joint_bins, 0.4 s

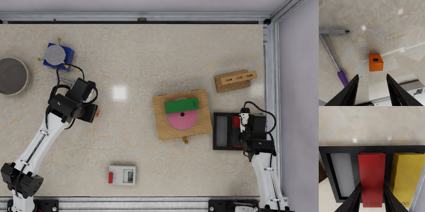R joints -4 94 54 -41 -1 -4, 304 -423 35, 16 0 -99, -2 -100 0, 44. L joints -29 132 122 -79 3 -11, 389 174 87, -3 -5 -100, -32 -95 6, 58. Camera 355 -94 1230, 5 -1 -100, 0 -100 1

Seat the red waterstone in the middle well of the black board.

129 128 124 126 129 129 0 126 151 167 104 128 126 157
